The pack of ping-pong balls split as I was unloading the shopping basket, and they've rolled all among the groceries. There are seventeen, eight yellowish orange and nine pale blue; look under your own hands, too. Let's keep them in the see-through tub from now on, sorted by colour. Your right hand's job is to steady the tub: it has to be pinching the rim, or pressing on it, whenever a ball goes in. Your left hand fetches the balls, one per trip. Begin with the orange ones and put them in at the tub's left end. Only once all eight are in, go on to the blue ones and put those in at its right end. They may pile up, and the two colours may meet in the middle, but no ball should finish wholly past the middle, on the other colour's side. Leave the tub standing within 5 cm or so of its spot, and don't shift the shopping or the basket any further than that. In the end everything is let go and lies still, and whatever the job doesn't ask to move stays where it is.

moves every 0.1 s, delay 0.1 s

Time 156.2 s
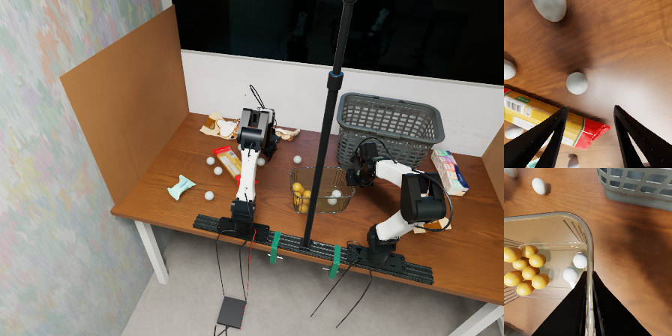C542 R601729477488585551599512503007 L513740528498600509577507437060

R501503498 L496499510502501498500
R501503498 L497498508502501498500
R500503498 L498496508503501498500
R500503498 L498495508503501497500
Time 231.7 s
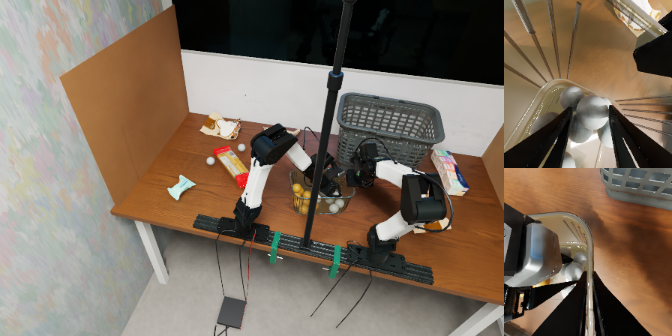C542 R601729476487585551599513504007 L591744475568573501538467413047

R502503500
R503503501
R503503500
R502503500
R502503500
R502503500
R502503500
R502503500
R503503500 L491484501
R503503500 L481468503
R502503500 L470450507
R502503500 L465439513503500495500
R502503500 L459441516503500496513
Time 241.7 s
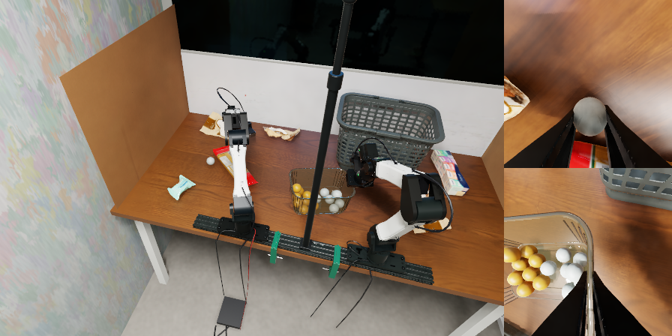C542 R601729476487585551599513504007 L486754565518595526555513418033

R503503500 L500501497499500500494
R503503500 L500501497499500500494
R502503500 L500501497499500500494
R502503500 L500501497499500500504
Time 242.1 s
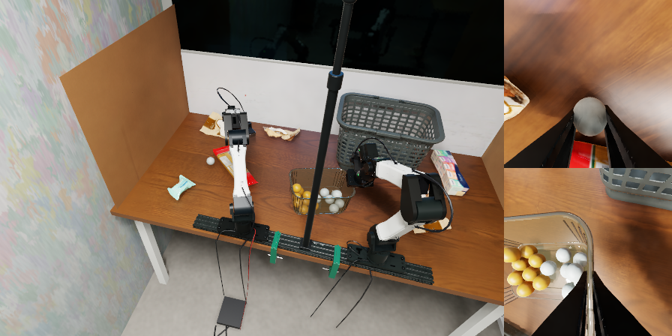C542 R601729476487585551599513504007 L486754565518595526555512418033

R503503500 L500501497
R503503500 L500501498
R502503500 L500501498
R502503500
R502503500 L506484493
R502503500 L513468487
R502503500 L524453480
R503503500 L534439481505499499500
R503503500 L536436483508498498500
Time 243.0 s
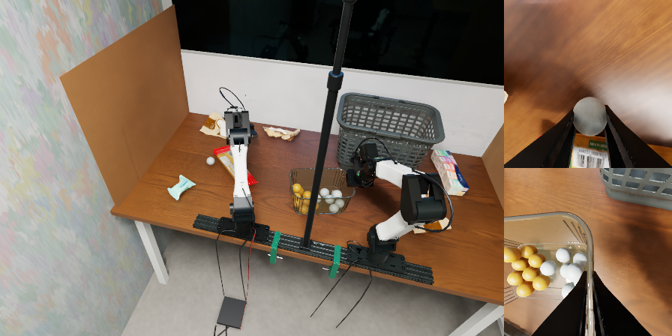C542 R601729476487585551599513504007 L490751556517597519555506417033

R502503500 L533444485508496496500
R502503500 L530457484505494495500
R502503500 L521471490504495496500
R503503500 L523473489504494495500
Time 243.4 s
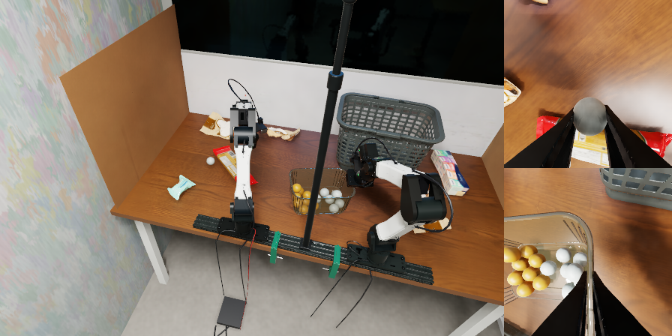C542 R601729476487585551599513504007 L500737548518596521557507418033

R503503500 L526471485504494494500
R502503500 L532467483505493493500
R502503500 L526468491507494493500
R502503500 L527470490506493493500
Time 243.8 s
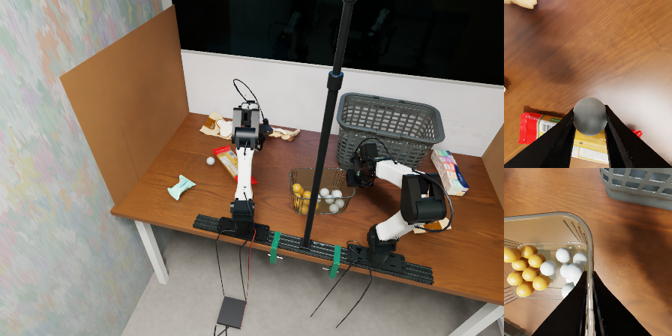C542 R601729476487585551599513504007 L508734540520596520561504421033

R502503500 L529473486505493492500
R502503500 L534473481504493491500
R503503500 L528473488505494492500
R503503500 L528473488505493491500
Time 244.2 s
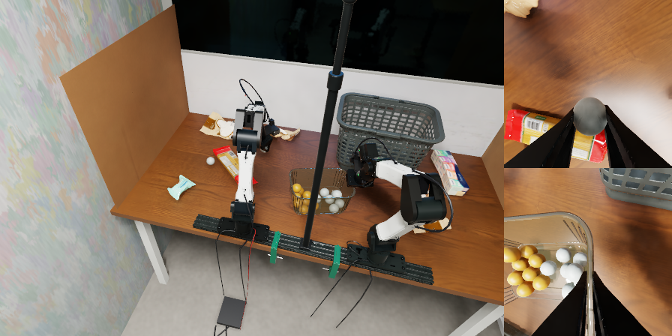C542 R601729476487585551599513504007 L516730533522595522566502424033

R502503500 L530475485504493491500
R502503500 L535475480503493490500
R502503500 L537473479504492490500
R503503500 L537473479504491490500
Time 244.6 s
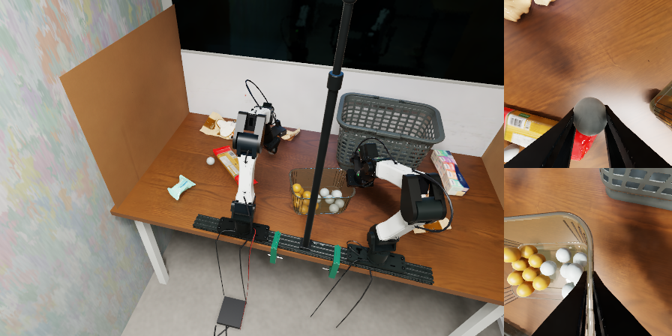C542 R601729476487585551599513504007 L523727526524594523569500428033

R503503500 L528477486503493491500
R502503500 L527479487503492491500
R502503500 L528480485503492491500
R502503500 L533479479503492491500
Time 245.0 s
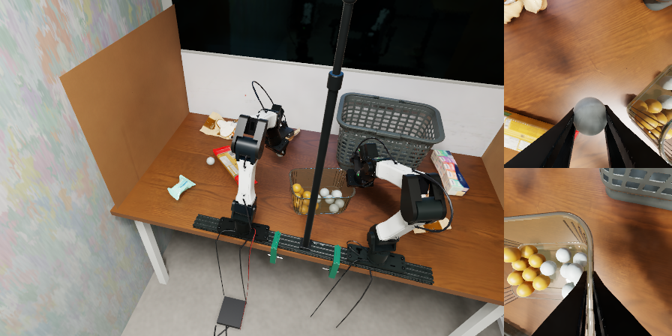C542 R601729476487585551599513504007 L533724517529593525574495433033

R503503500 L534477479503491491500
R503503500 L532478479503490491500
R502503500 L532480480503490491500
R502503500 L531481479502490491500
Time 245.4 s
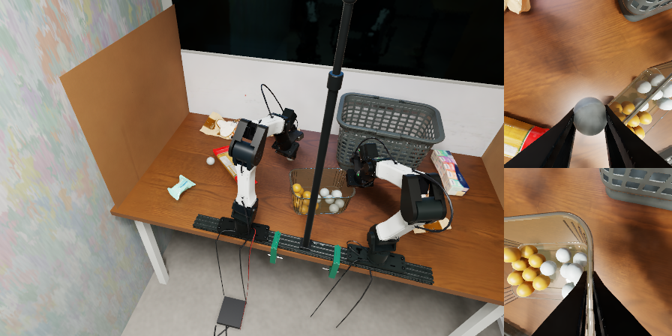C542 R601729476487585551599513504007 L544721508533591526577491437033

R502503500 L532481480502490491500
R502503500 L532482480502489491500
R503503500 L532483480502489491500
R503503500 L532486480502489491500
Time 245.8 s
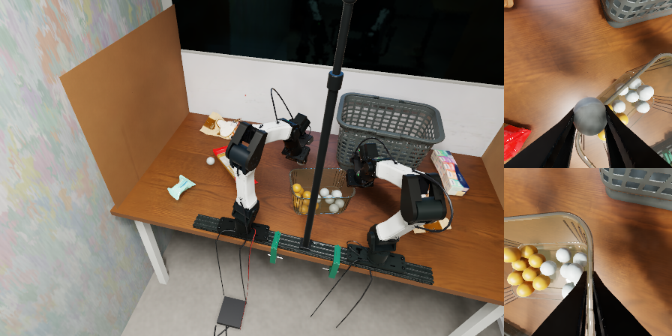C542 R601729476487585551599513504007 L555719498536589527580486441033

R502503500 L532487481502489491500
R502503500 L532491482502489491500
R502503500 L532493482502489491500
R503503500 L531499485502489491500
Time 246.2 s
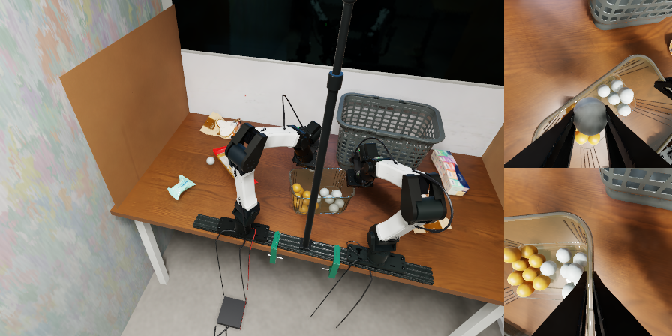C542 R601729476487585551599513504007 L565720489539587530582481446033

R503503500 L530505487501490492500
R502503500 L527516493500491494500
R502503500 L524526496500492496500
R502503500 L521531500500493498500
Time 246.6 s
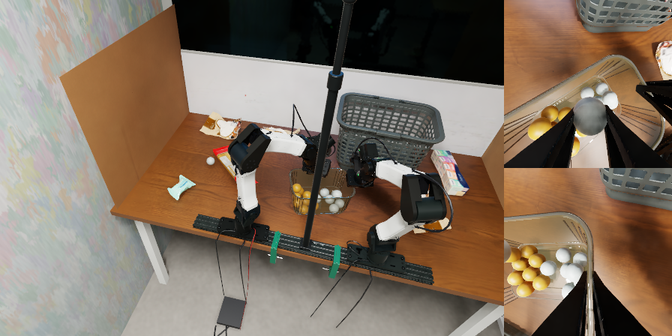C542 R601729476487585551599513504007 L575723483544584533584476451033

R502503500 L519530501500495498500
R502503500 L514518503501496498500
R503503500 L512515503501497499500
R503503500 L514512505502498498500
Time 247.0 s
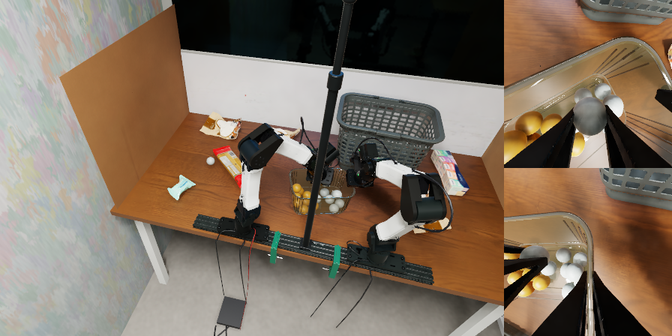C542 R601729476487585551599513504007 L579734482542584534586475455033

R503503500 L513511505
R502503500 L510512504
R502503500 L510509504
R502503500 L511507504
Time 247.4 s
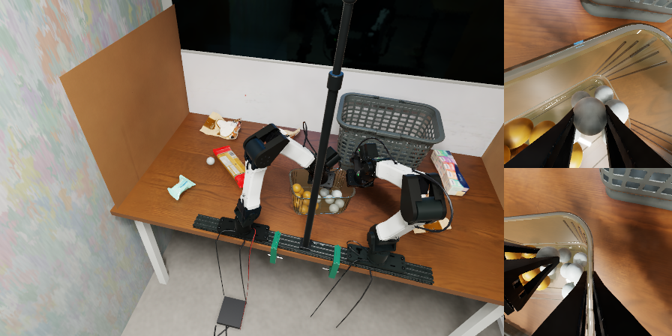C542 R601729476487585551599513504007 L581739483542584535586475456033

R502503500 L510505504
R502503500 L510504504
R503503500 L510503504
R503503500 L510504504
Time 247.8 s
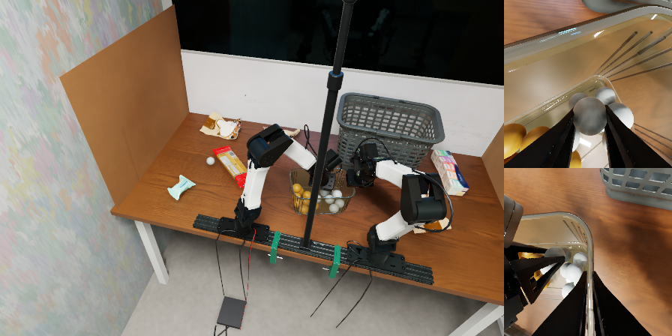C542 R601729476487585551599513504007 L582742483542584535586475456033

R503503500 L510504505
R502503500 L509502504
R502503500 L507500504
R502503500 L507498503
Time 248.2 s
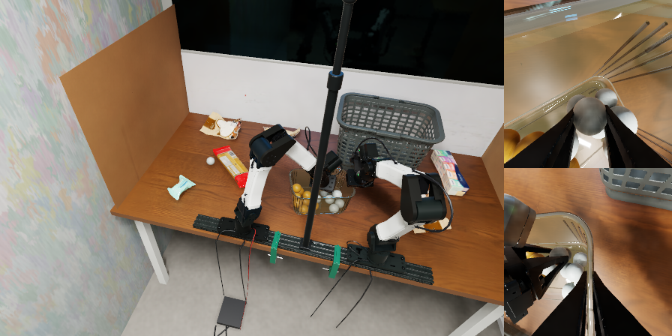C542 R601729476487585551599513504007 L583744483542584535586475456033

R502503500 L507498503
R502503500 L506499503501500498514
R503503500 L507499503501500498514
R503503500 L505499502501500499509
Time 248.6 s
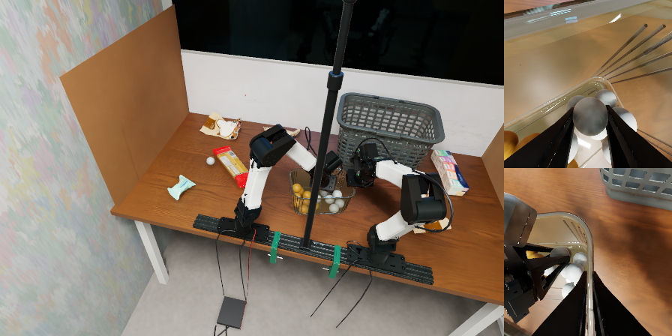C542 R601729476487585551599513504007 L584744484543583535586475456038

R502503500 L504498502
R502503500 L504496502
R502503500 L504496502
R503503500 L504496502
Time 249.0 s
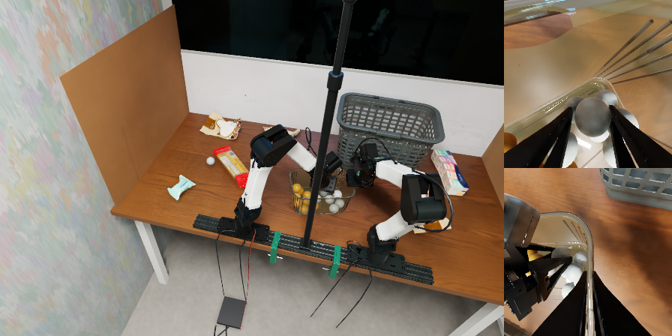C542 R601729476487585551599513504007 L584744484542583536586475456046

R503503500 L504496502
R502503500 L504497502
R502503500 L503497501
R502503500 L501498500
R503503500
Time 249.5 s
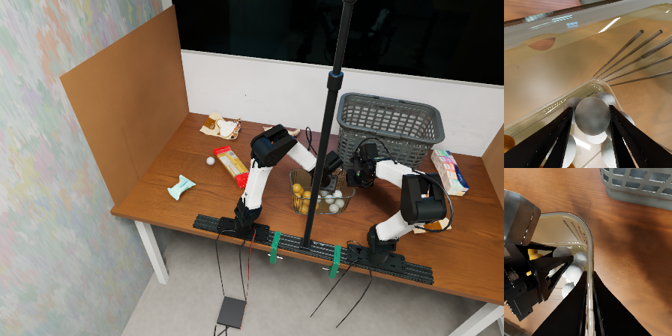C542 R601729476487585551599513504007 L585744484543583536586475456046

R503503500
R502503500
R502503500
R502503500 L492484497
R503503500 L484468494
R503503500 L472449495
R502503500 L467436498502500496500
R502503500 L458440501501500498514
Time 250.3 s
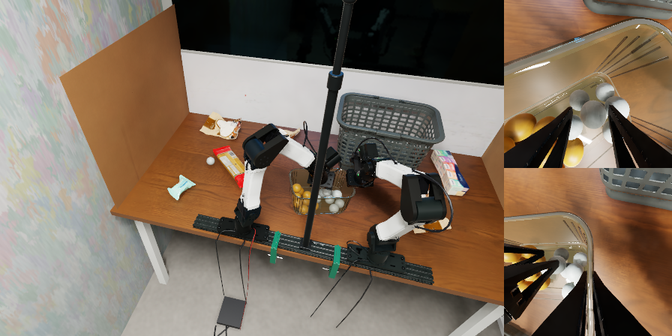C542 R601729476487585551599513504007 L578735482541584535587476456046

R502503500 L451449505501500500514
R503503500 L455463510501501501507
R503503500 L460473512501503501500
R502503500 L461483512500504502500
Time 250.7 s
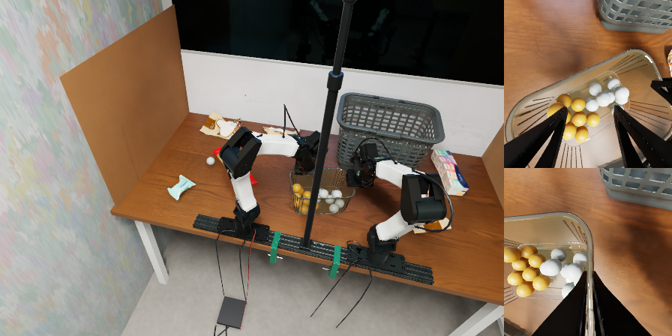C542 R601729476487585551599513504007 L562721484537585536589478460060

R502503500 L473489507500504501500
R502503500 L474492507501505501500
R502503500 L468497508500504502500
R502503500 L459500511499504503500
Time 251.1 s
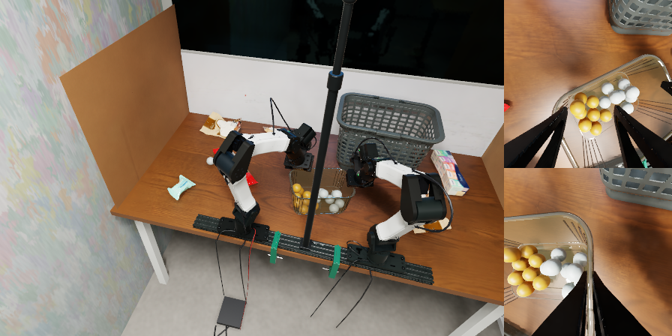C542 R601729476487585551599513504007 L552717488535586536590480461060

R503503500 L469502506499504503500
R503503500 L470508504498505504500
R502503500 L467512505498505504500
R502503500 L459514508498504505500
